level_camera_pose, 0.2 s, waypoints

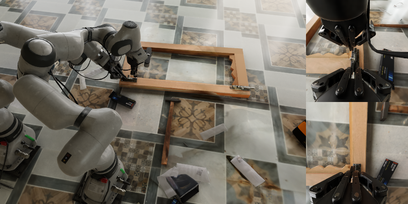R -103 1010 879, 0 100 -1, -10 -1 -99, 5. L -174 1024 873, 58 81 -7, -11 -1 -99, 12. Camera 1073, 0 83 56, 100 0 0
R474753470500600499490499401005 L457756468558581493489499401012

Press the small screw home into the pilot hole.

R474755470500600500489500401000 L457756468558581494489500401000
